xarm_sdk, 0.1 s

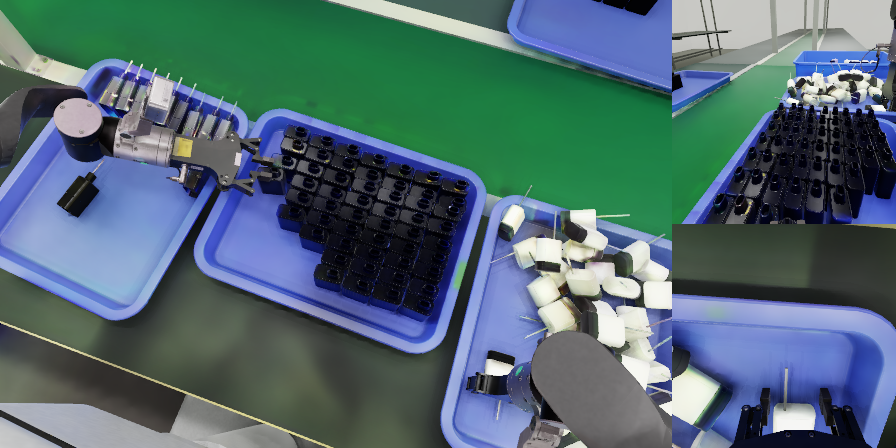R 251 -325 17, 0 0 -100, -7 100 0, 47. L 448 102 77, 24 -92 -32, -97 -26 -1, 18. Camera 156 -113 763, 33 11 -94, 32 -95 0
right.set_servo_cartesian([251.1, -324.5, 17.1, -179.9, -0.1, -175.9])
right.set_gripper_position(563)
left.set_servo_cartesian([447.9, 101.5, 76.6, -178.5, -71.5, -76.6])
left.set_gripper_position(216)

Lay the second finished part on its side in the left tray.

right.set_servo_cartesian([251.1, -323.8, 17.9, -179.8, 0.0, -175.9])
right.set_gripper_position(570)
left.set_servo_cartesian([449.7, 97.8, 75.5, -179.0, -71.4, -76.0])
left.set_gripper_position(210)
